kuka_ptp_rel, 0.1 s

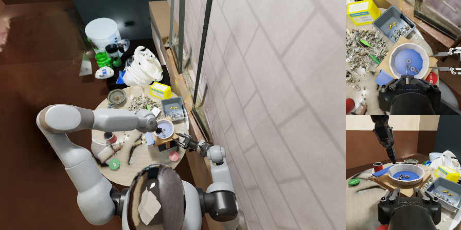R joints -85 68 30 123 1 -27 -52, 388 -57 183, 52 76 -39, 83 -56 1, 37. L joints -65 -68 111 -116 -156 29 -27, 406 45 231, 20 -14 -97, -57 -82 0, 8. Camera -13 -34 1281, 45 -1 -89, -2 -100 1

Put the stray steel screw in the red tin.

R: GRIP(36.4)
L: PTP_REL {A1 -1.66, A2 2.03, A3 0.17, A4 -3.10, A5 1.10, A6 -1.82, A7 -0.42}
L: GRIP(0.0)
